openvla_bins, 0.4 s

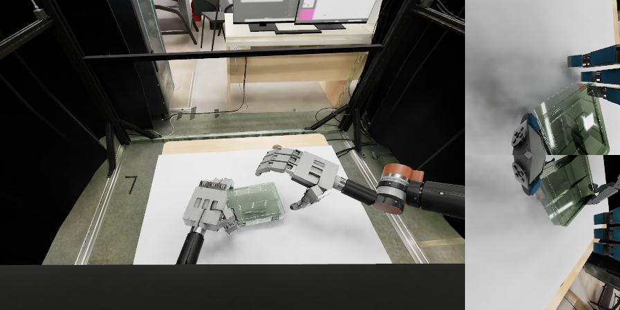R 190 128 712, -12 57 81, 44 76 -48, 133, tips -104 -35 149, -157 -192 133, -129 -211 130, -99 -228 128. L -22 209 699, 8 66 75, -31 -70 65, 102, tips -102 38 147, -145 186 137, -106 187 141, -54 161 135. Base. Head 0 50. Camera 701, -1 -64 -77

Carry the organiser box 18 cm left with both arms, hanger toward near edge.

125 121 142 121 107 107 241 128 128 128 127 127 128 128 128 128 127 127 128 128 128 128 128 128 128 167 128 128 128 128 128 128 128 128 128 128 128 128 128 128 128 128 128
